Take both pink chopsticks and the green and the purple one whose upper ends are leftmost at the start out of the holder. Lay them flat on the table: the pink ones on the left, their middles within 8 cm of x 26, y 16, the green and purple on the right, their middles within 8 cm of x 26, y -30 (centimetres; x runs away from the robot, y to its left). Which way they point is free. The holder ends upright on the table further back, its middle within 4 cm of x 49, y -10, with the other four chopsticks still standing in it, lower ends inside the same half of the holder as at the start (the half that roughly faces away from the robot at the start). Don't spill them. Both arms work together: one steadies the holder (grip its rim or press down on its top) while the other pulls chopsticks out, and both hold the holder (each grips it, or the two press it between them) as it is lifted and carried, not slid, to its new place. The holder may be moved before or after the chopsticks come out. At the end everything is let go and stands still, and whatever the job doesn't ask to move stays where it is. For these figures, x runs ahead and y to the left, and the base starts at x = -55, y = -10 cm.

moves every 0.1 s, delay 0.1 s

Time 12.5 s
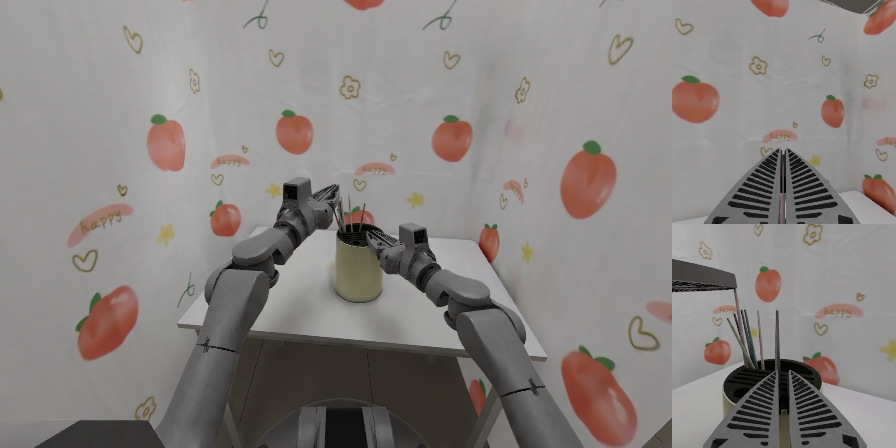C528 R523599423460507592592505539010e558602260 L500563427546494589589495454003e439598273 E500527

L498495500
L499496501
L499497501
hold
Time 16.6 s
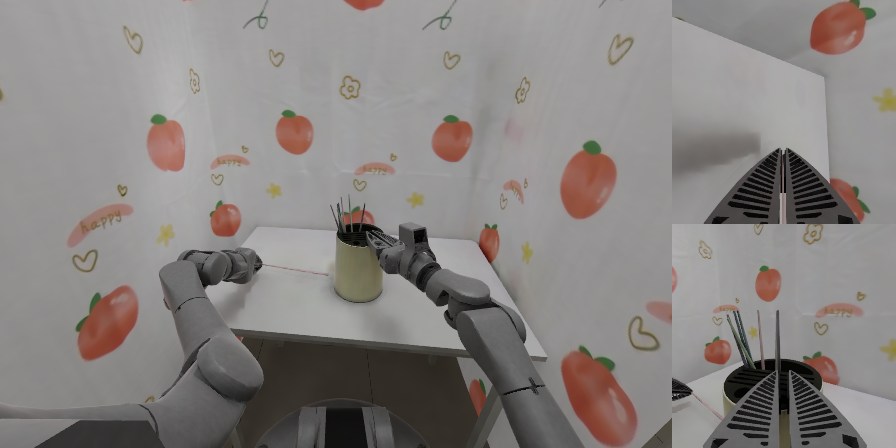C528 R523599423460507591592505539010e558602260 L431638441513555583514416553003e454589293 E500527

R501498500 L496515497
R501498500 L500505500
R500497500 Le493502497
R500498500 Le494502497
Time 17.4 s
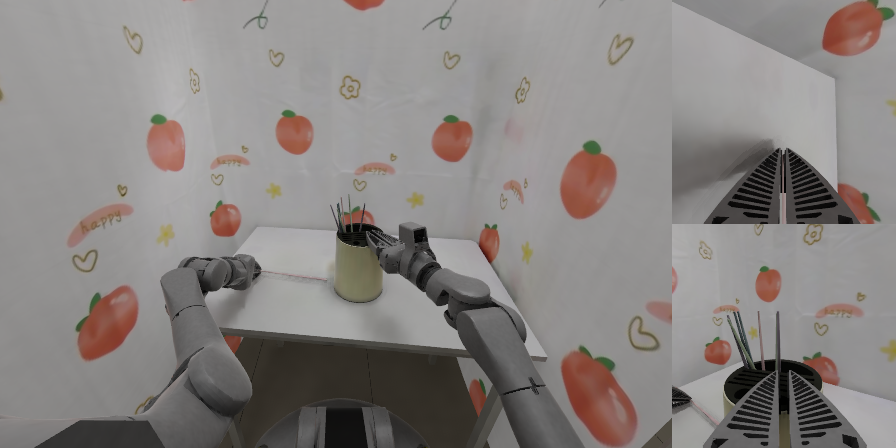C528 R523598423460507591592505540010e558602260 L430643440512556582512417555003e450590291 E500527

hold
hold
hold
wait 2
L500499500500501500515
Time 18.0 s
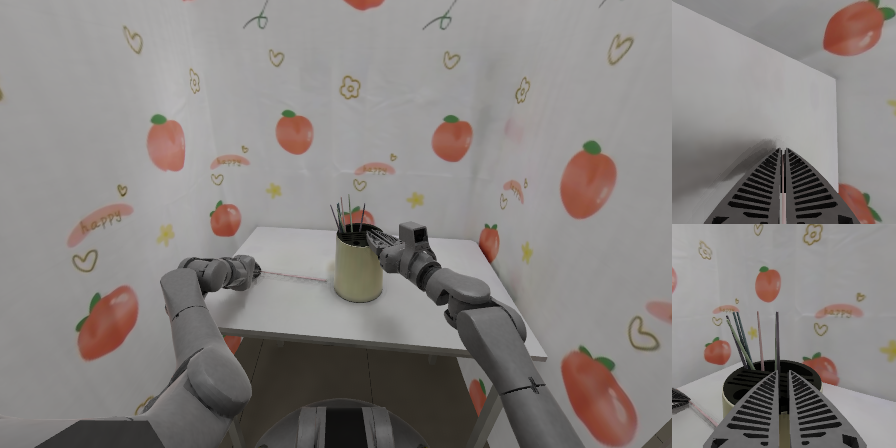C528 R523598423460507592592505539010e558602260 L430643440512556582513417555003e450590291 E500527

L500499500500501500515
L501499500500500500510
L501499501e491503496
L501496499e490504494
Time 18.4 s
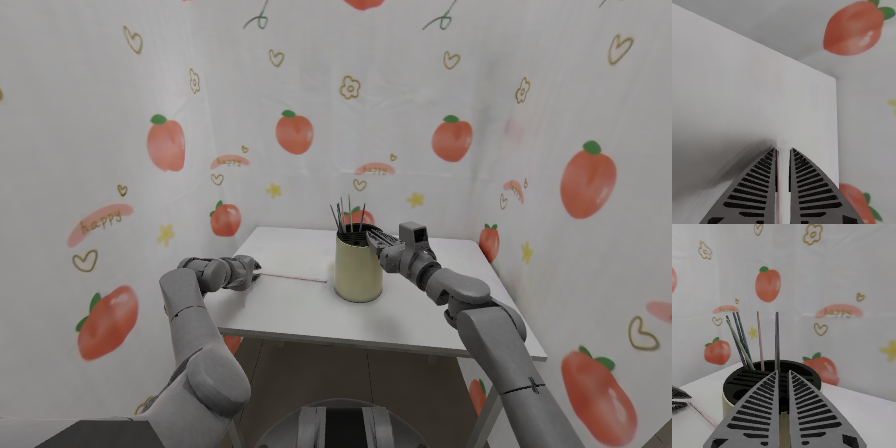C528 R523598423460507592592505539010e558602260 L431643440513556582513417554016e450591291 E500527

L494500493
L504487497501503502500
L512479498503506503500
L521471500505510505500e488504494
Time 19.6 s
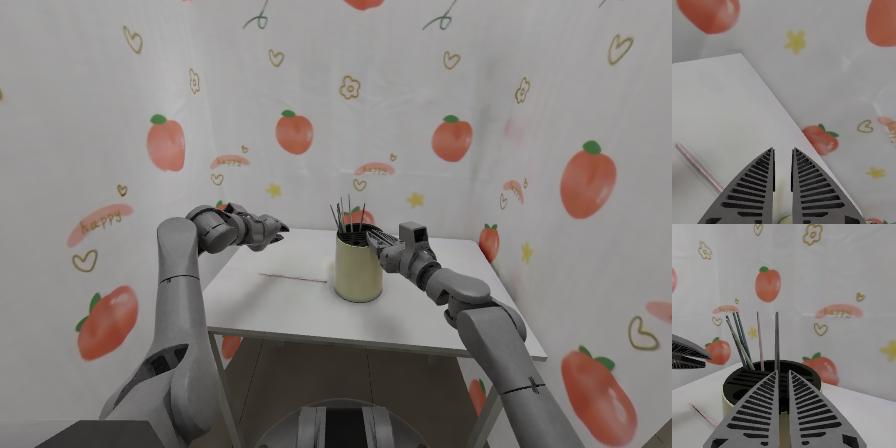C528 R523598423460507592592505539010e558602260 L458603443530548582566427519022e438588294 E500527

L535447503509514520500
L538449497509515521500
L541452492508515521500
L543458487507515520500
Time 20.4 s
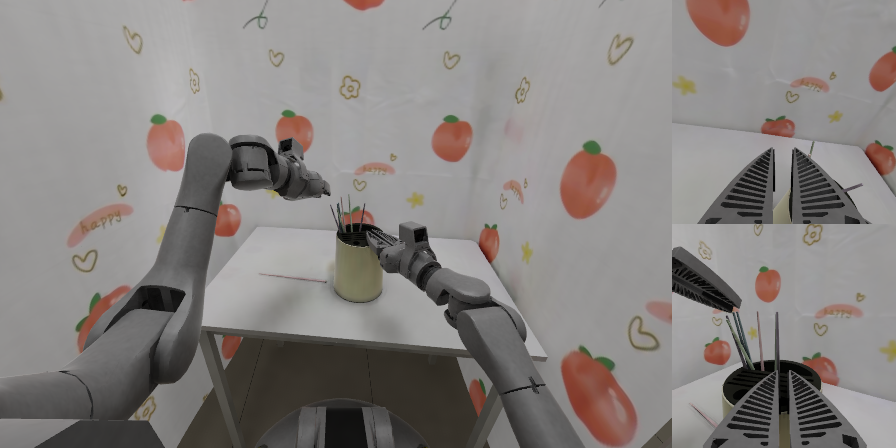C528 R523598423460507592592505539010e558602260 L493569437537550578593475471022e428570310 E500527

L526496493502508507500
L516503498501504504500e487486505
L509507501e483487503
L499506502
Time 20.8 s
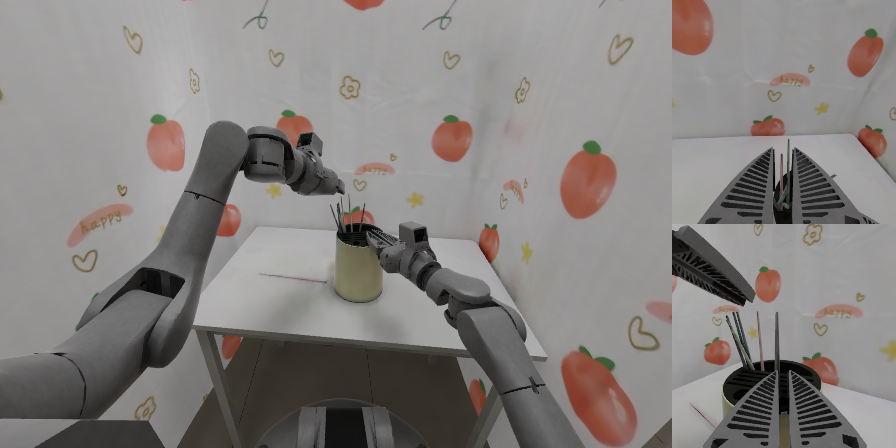C528 R523598423460507592592505539010e558602260 L501568435540551576592481465022e427565313 E500527

L500504499
L505504497
L506504497
L506504497
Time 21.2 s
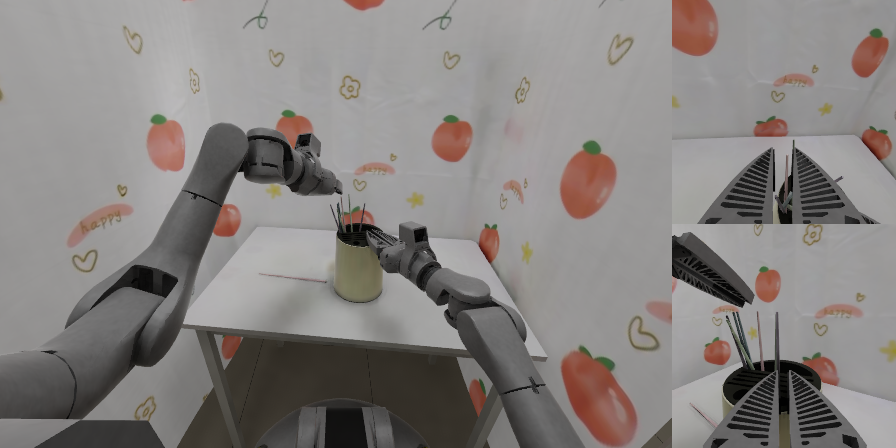C528 R523598423460507592592505539010e558602260 L500568436539551577592482465022e424564313 E500527

L503503498
L502503499
L501502499
hold
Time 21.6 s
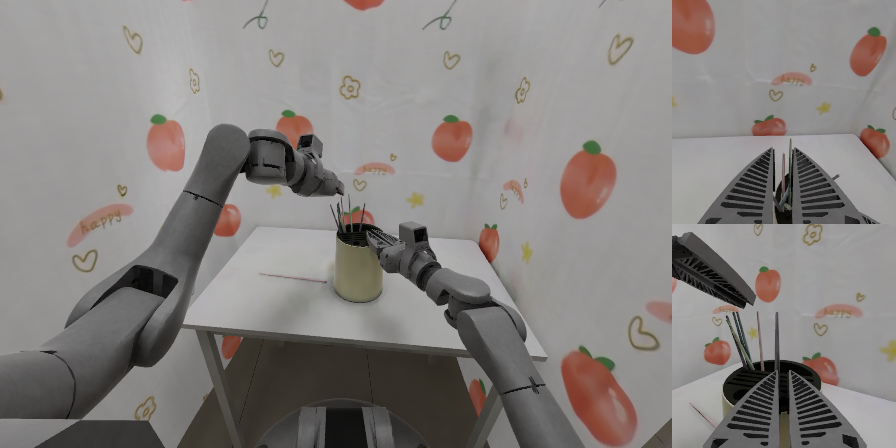C528 R523598423460507592592505539010e558602260 L501569436539551577592482465022e424563313 E500527

hold
R500501500 L503506504500501501495
R500502500 L505511509500501502495
L502510511
L502507509e492489503
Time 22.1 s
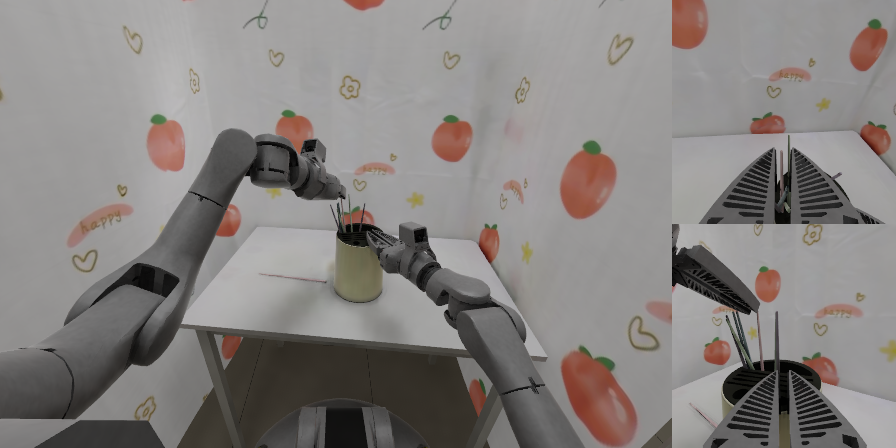C528 R523598423460507592592505539010e558602260 L503572437540552576592483464018e424562313 E500527

L502506507e491489503
L496503509
L500502506
L500502504
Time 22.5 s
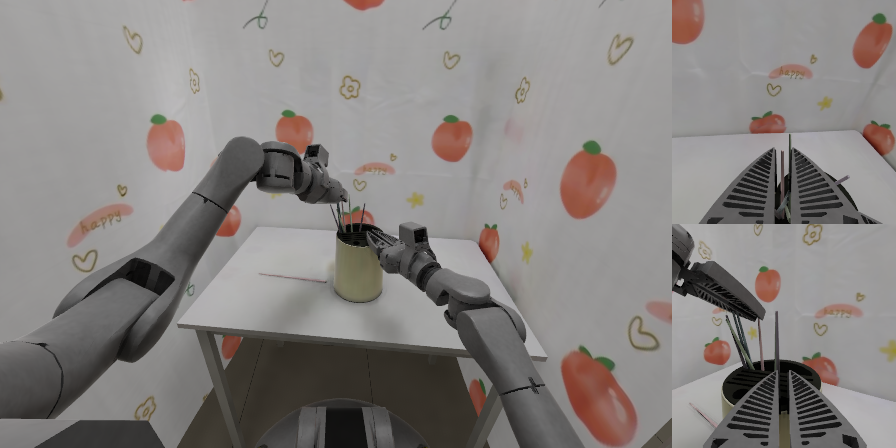C528 R523598423460507592592505539010e558602260 L504576440540552576592483464017e422560314 E500527

L500500503
L499499502
L499498502500500500495
L499498502500500500495
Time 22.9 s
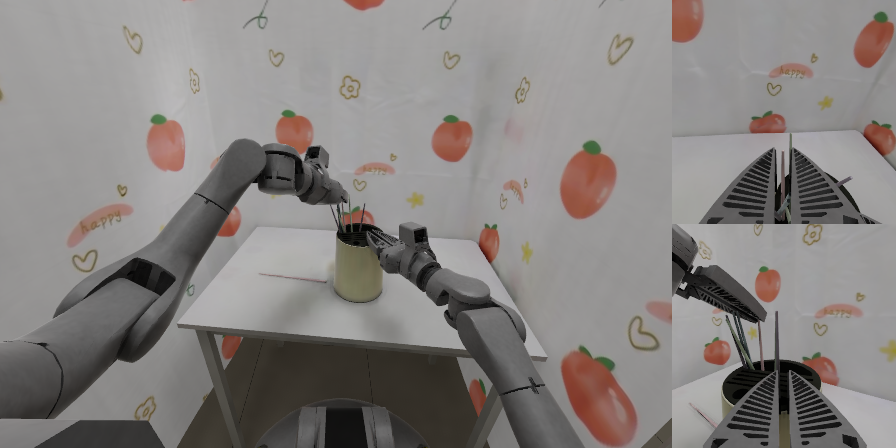C528 R523598423460507592592505539010e558602260 L504576440539552576592483464016e422560314 E500527

L500498501501500500492
L501498500501500500493e496495501
L500500500500500500495e496495501
L497498501
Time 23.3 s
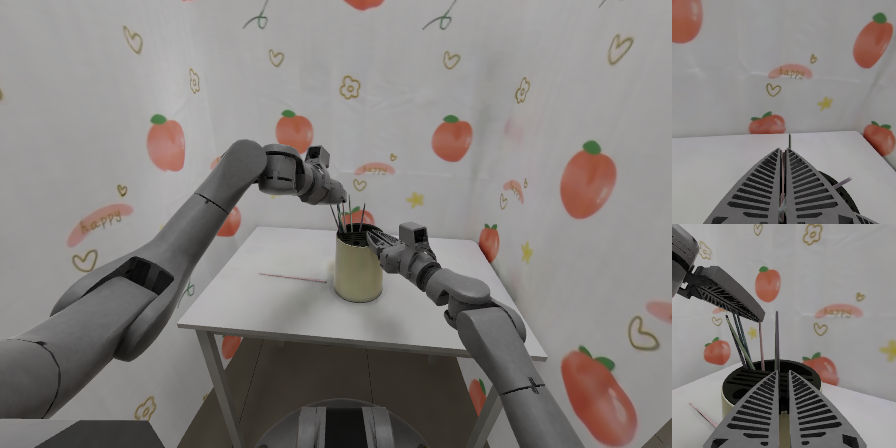C528 R523598423460507592592505539010e558602260 L504576440540551576592483464003e421559314 E500527

hold
hold
hold
L501501500500500500505
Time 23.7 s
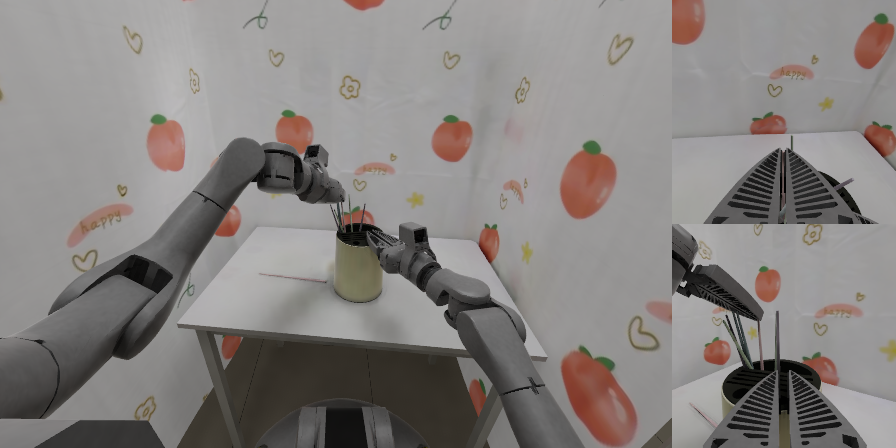C528 R523598423460507592592505539010e558602260 L504576441539552576592483464003e421558314 E500527

R500503499 L500497501
R500506499 L499493501
R499505500 L498484502
R499505500 L497477502
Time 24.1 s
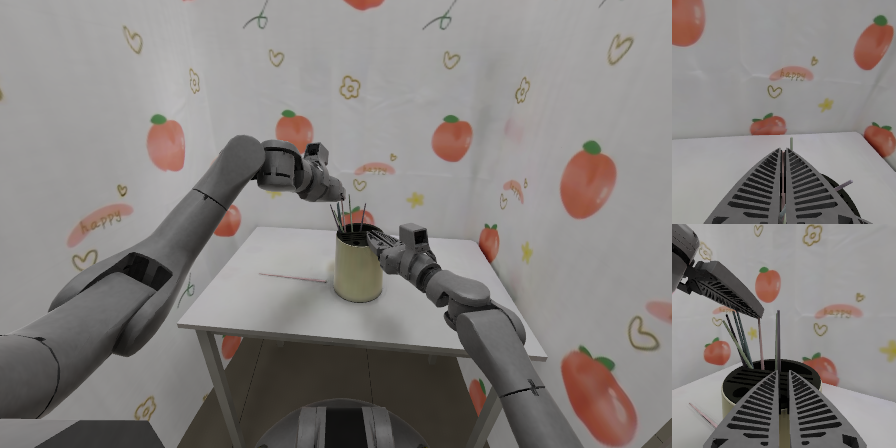C528 R523599423460506592592504539010e558602260 L504574441539552576592483464003e421557315 E500527

R499505500 L496466504
R499505500 L495459505e498471511
R499505500 L495451505e497465512
R499505500 L490448508
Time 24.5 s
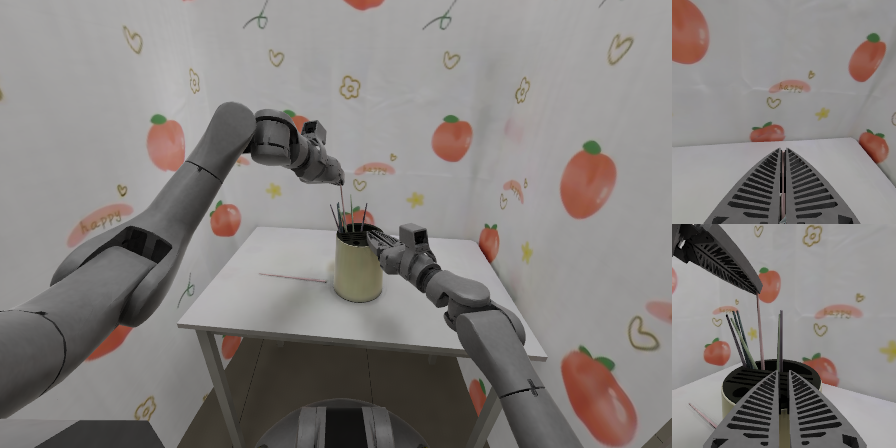C528 R523599423460506592592504539010e558602260 L502560442540552576592482464003e421549319 E500527

R499505500 L491446508
R499505500 L493446506
R499505500 L492451505501500499500e495459505
R499505500 L490457505501499499500e492461502
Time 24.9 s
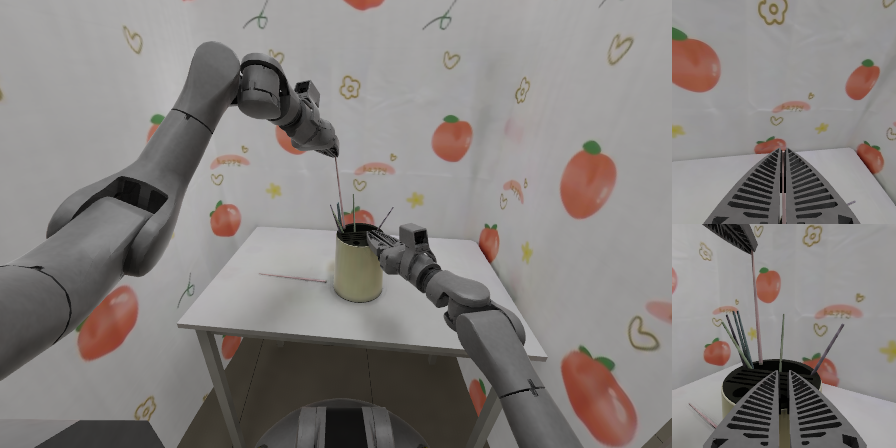C528 R523599423460506592592504539010e558602260 L500541444540552576592482464003e421535322 E500527

R499505500 L476470509501495497500
R499505500 L474484507501495494500
R499505500 L467508504501493491500
R499505500 L463526502501491489500e471535480
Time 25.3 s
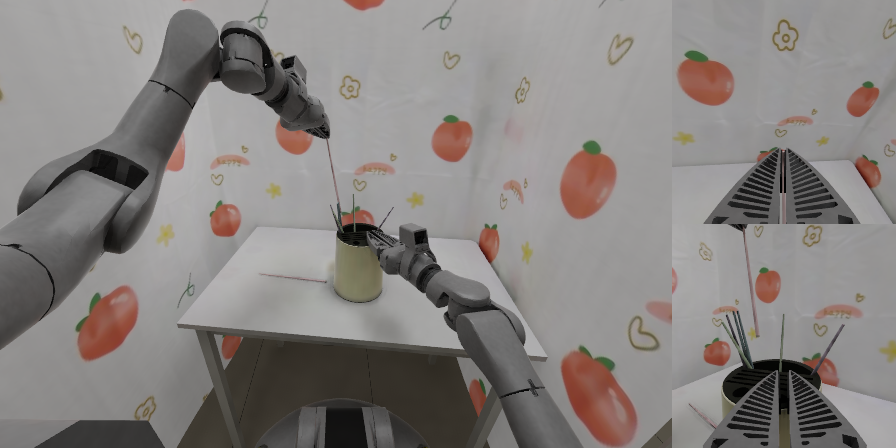C528 R523599423460506592592504539010e558602260 L489530447539547579592475470003e415532320 E500527

R499505500 L457545502500490488500e469545473
R499505500 L450551503500489487500
R499505500 L451557502499489487500
R499505500 L453559500499489487500
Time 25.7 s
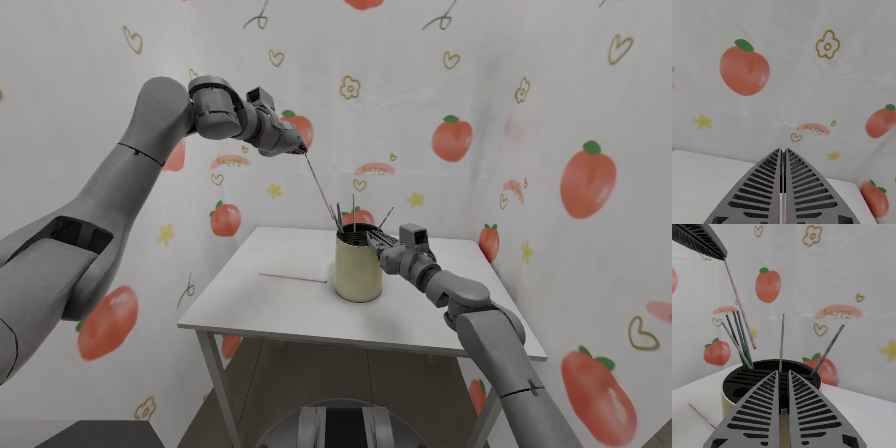C528 R523599423460506592592504539010e558602260 L473543448536539585590460481003e406547310 E500527

R499505500 L454557498499489486500
R499505500 L456557496498489485500
R499505500 L459556492494488484500
R499505500 L461556488492488483500
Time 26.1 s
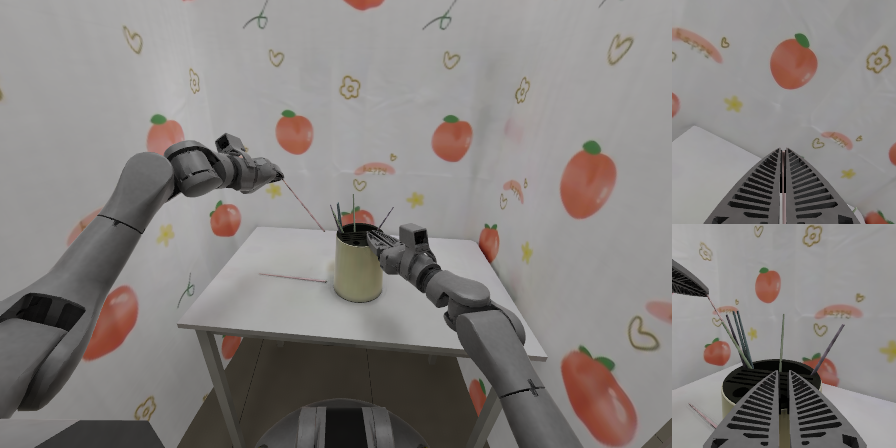C528 R523599423460506592592504539010e558602260 L454563447530533590581441495003e402564297 E500527

R499505500 L468554482489490481500
R499505500 L470554478486490480500e508529476
R499505500 L474554476486490479500e511529476
R499505500 L483558473486491478500
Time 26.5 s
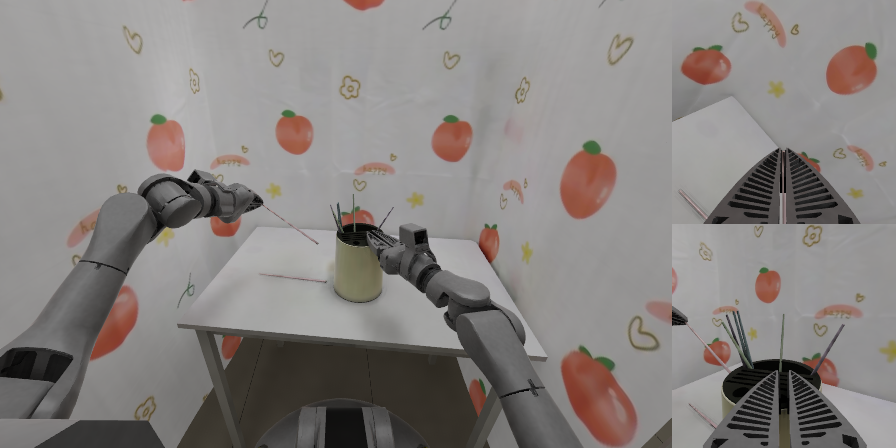C528 R523599423460506592592504539010e558602260 L439582441525539589561422517003e403575286 E500527

R499505500 L484560472486490478500
R499505500 L486560471487490479500
R499505500 L489563470488491479500
R500505500 L491565469488491479500
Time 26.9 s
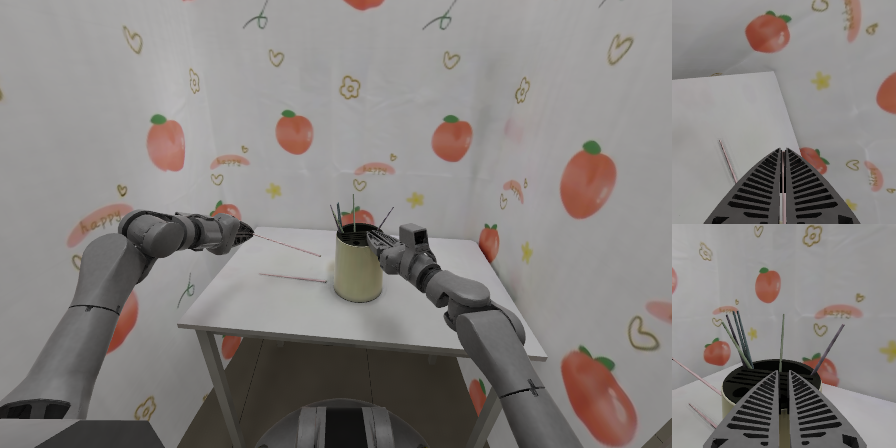C528 R523599423460506592592504539010e558602260 L431604430527546585531413538003e407584276 E500527

R500503500 L493564470489492481500e505514473
R499501500 L494561472490493482500e503510475
R499499500 L491553478492493486500
R500497500 L494547482494494489500
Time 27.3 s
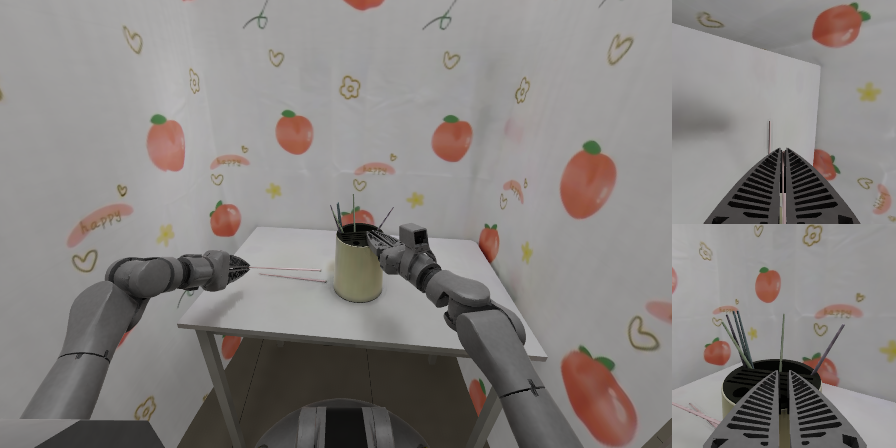C528 R523599423460506592592504539010e558602260 L428628419531550581503414552003e409590267 E500527

R500497500 L498536488496497493500
R500498501 L498528492498498496500
L500516496
L501512497e495497499
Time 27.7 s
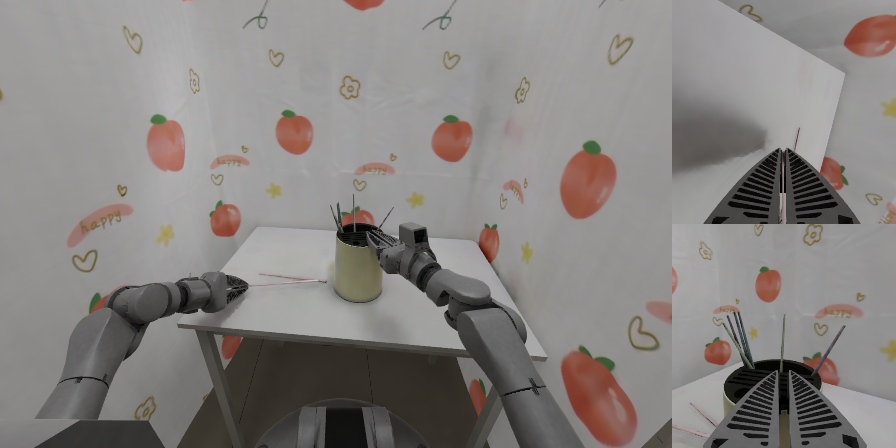C528 R523598423460507591592505540010e558602260 L426641416532551580492417555003e411591263 E500527

L500507499e495497500
L497504499
L498501499
hold
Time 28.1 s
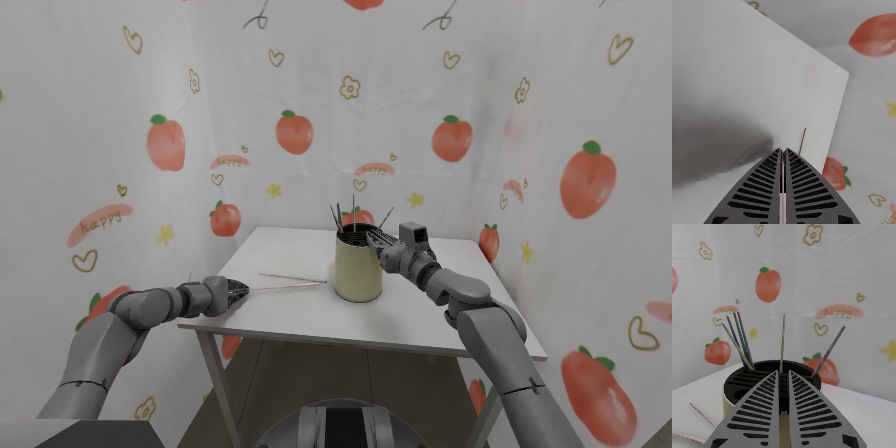C528 R523598423460507592592505540010e558602260 L427643415532551580492417556003e410591263 E500527

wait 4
L500500500500500500515
L500500500500500500515
L500500500500500500510
R500499500 L500499500
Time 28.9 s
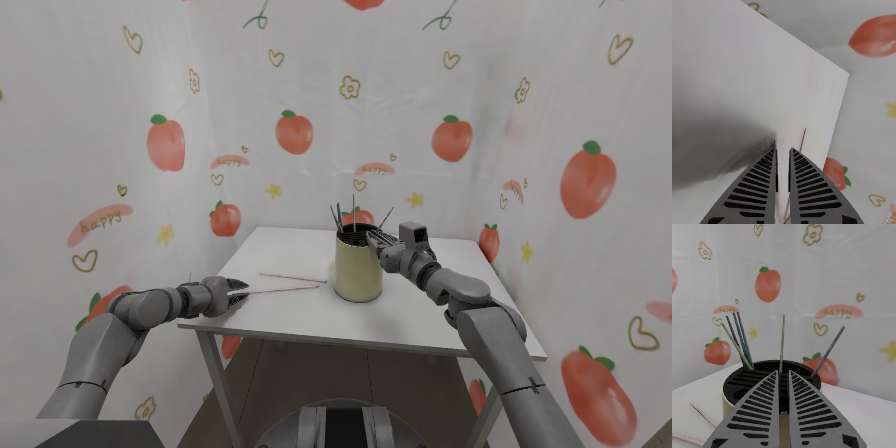C528 R523598423460507592592505539010e558602260 L427643415532551580492417555015e410591263 E500527

R499496500 L499496499
R499493500 L499495497
R495484499501497497506 L506490496502502501500
R491477498501494495506 L512486496504504503500e495498493
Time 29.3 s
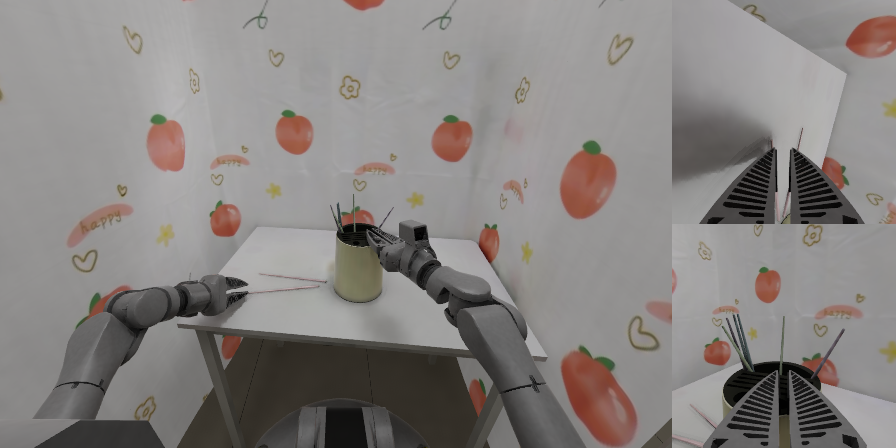C528 R523596423460507591592504540011e558602261 L427641415532550581493417555016e409591262 E500527

R484474495503490491509 L524480498508507506500e495499492
R480476494505489487506 L533477499510509509500
R477479492507488483507 L545476500514513512496
R475481490509487482505 L554475503517515514500
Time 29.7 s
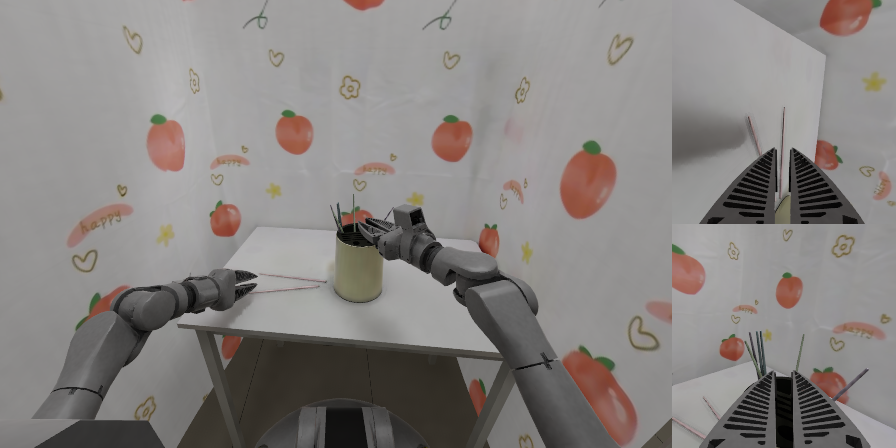C528 R516588421449509586585489551020e565601266 L437631415535543583506410543016e408591259 E500527

R476487492509488484500 L555474503518516516495
R476491494509490486500 L552472503519516516500
R481494498507492489500 L546469501519516516500
R485493500504494493500 L541466500519516516500
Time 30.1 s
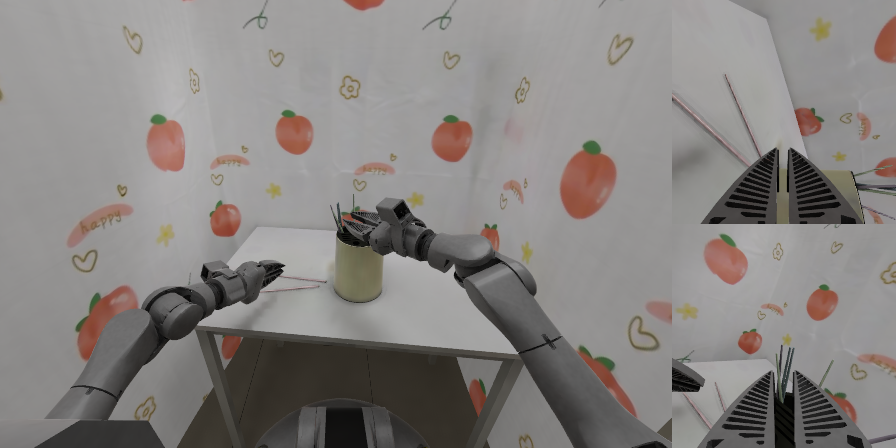C528 R506584418439512578572466561023e574599271 L459620416546529584534407514011e407590260 E500527

R490494503502497496500 L535464498519516517500
R492497504 L531463496519516518500e489488512
R496501502 L529464496519516517500e489487514
R498501500 L531467497519517516500
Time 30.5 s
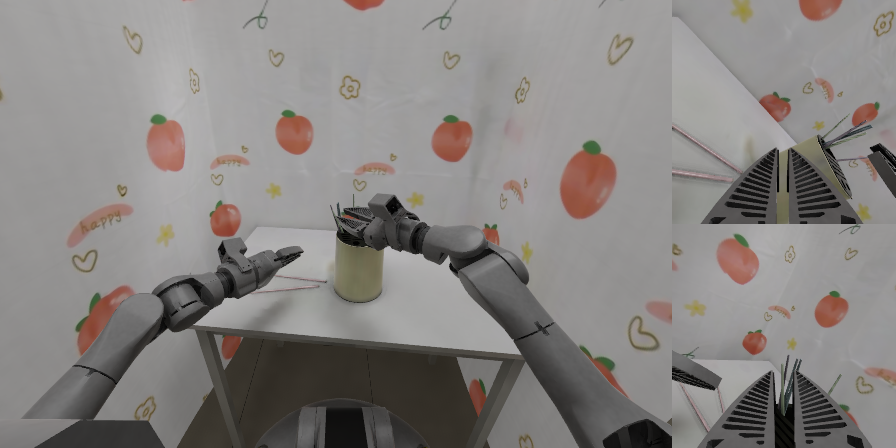C528 R502582419437513576568461563023e575597275 L473605415559519579555419479011e402585265 E500527

L529472500520516517500
L528476504520516516500
L529481508520516514500
L529483511521516514500
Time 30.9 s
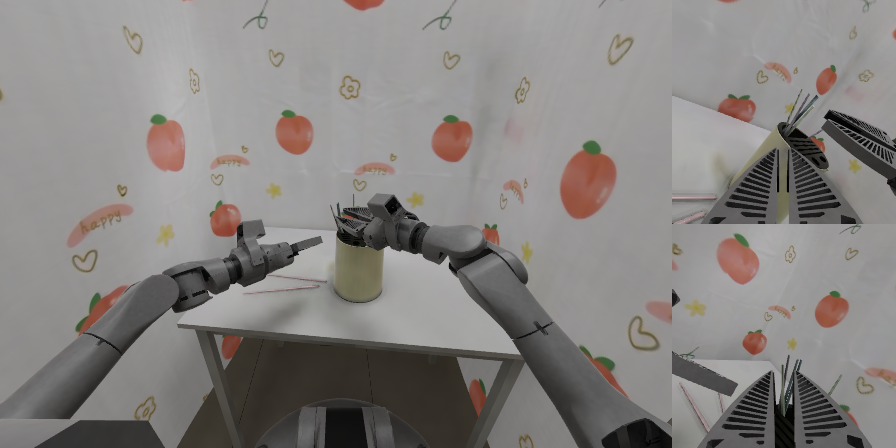C528 R502582419437513576568461563023e575597275 L488595414573514567561443445011e399578275 E500527

L530486513522516513500
L531487516522516513500
L530488516520514512500
L528487515519513510500
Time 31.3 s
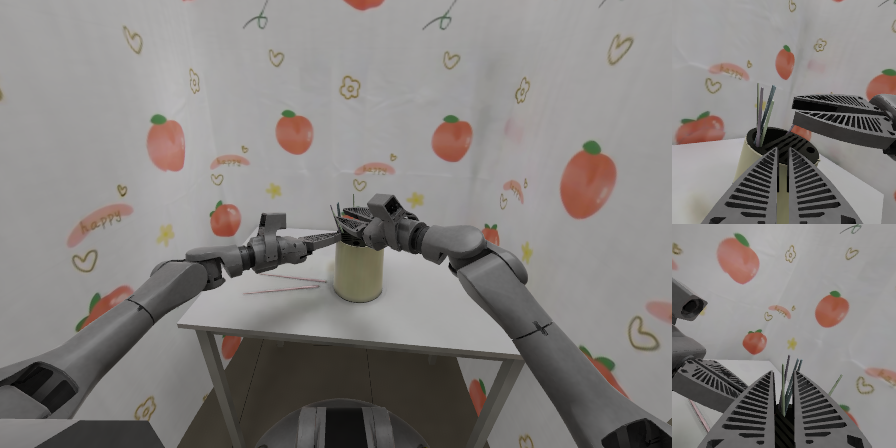C528 R502582419437513576568461563023e575597275 L501594416585513551552475418011e403572290 E500527

L524492512515511508500
L519493510512509506500
L512496507507505504500
L508498505504503502500
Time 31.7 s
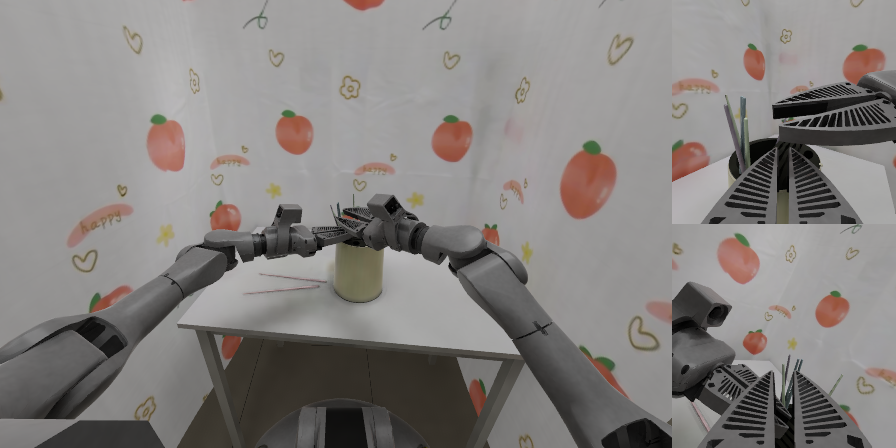C528 R502582419437513576567461563023e575597275 L510593419591514540541497409011e411567302 E500527

L505501501
L503500501
hold
hold
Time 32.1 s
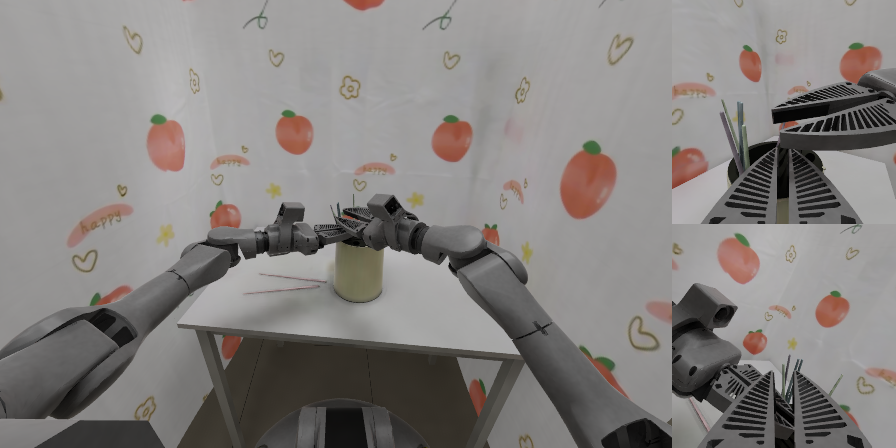C528 R502582419437513576567461563023e575597275 L511592420591513539539499408011e413566305 E500527

hold
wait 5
R494500506500499500495 L501505499501499499500
R488500511500497500495 L502509498
R489498512 L500511499
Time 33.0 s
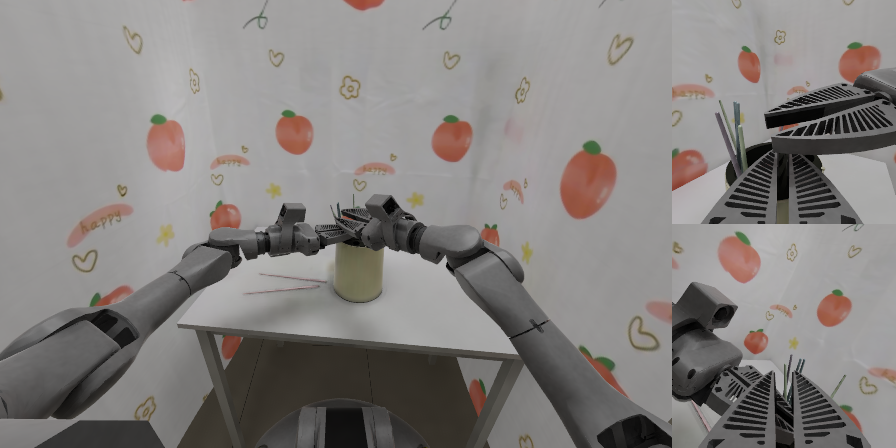C528 R500583420436514575567461564019e574597277 L512593420591513539539501408011e413566305 E500527

R492497511 L500509500
R493498509 L500505500
R495498509 L500503499
R496498507 L500502500
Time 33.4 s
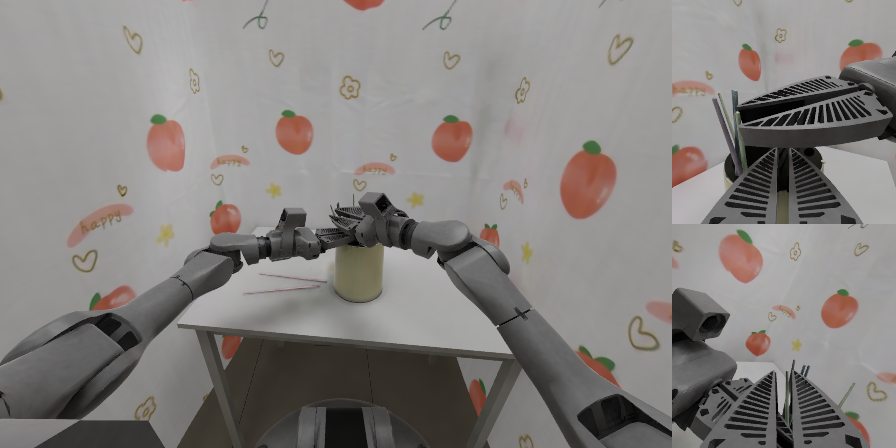C528 R497583424434514574565462565018e572595281 L512595420591513539540501408011e414567305 E500527

R498498505
R499497503
R500497502
R501498502501501500495
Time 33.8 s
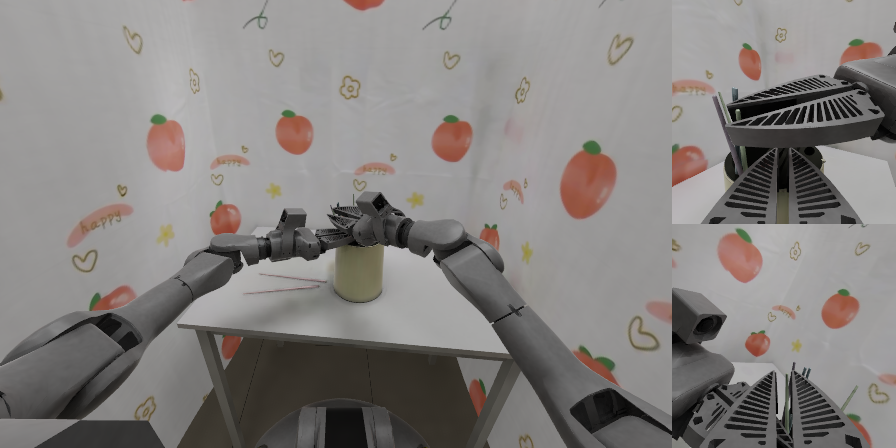C528 R495583425434514574565461565018e571595282 L512596420591513540540500408011e414567305 E500527

R501498502501501500495
R501498501500501501493
R500499500500500501494
R501500500500500500495
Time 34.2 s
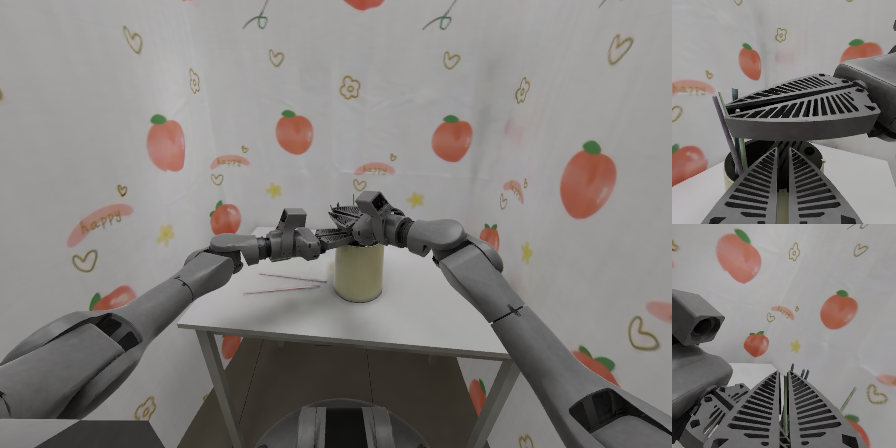C528 R495583425435513575566461564004e571595282 L512596420591513540540500408011e414567305 E500527

hold
hold
hold
R500497499 L500503499
R499494499500500500505 L500507499
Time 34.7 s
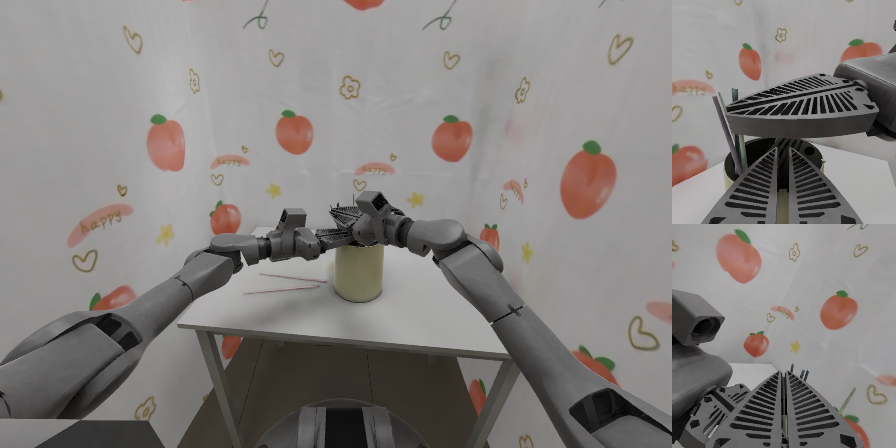C528 R495583425435513575566461564003e571595282 L512596420591513540540500408011e414567305 E500527

R496485497 L500506500
R494477495 L500505500
R491466492 L499505500
R489460491 L499505500
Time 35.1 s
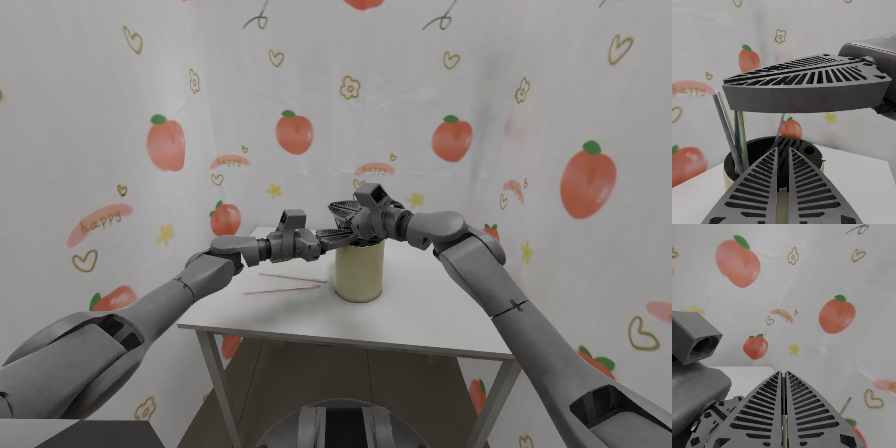C528 R494576424435513575566461564003e571594284 L512596420591512540540501408011e415568305 E500527

R487454490 L499505500
R485451489 L499505500
R486449488 L499505500
R486448489 L499505500
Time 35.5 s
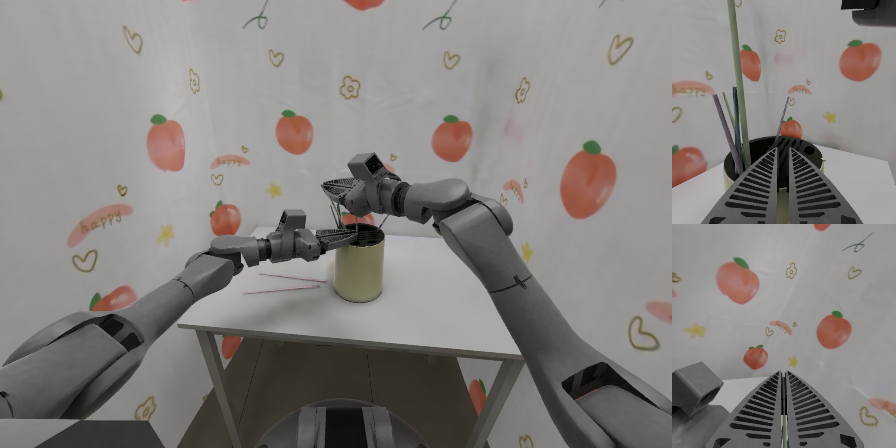C528 R489557419435513575566462564003e568590292 L512596420591512539540501408011e415568305 E500527

R486448489 L499505500
R487448489 L499505500
R495454489501501501500 L499505500
R502461490 L499505500
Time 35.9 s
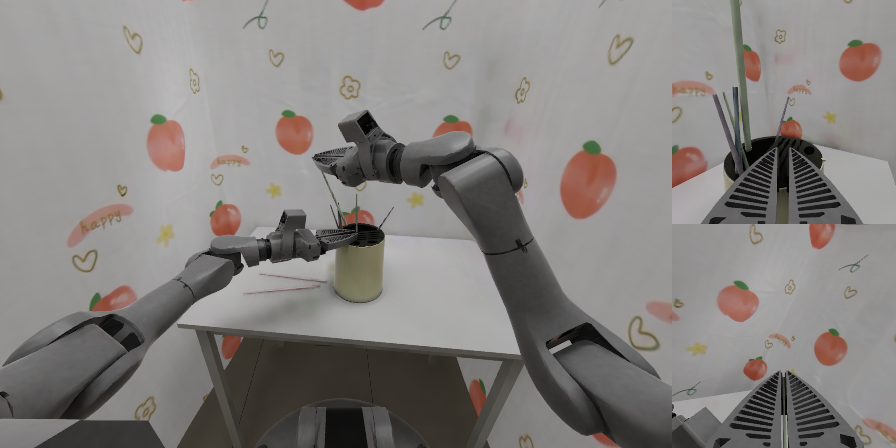C528 R485540415435513575566462564003e566584300 L512596420591512539540501408011e415568305 E500527

R515475492501503502500 L499505500
R527483494501504503500 L499505500
R541500495500505503500 L499505500
R550513495499506503500 L499505500
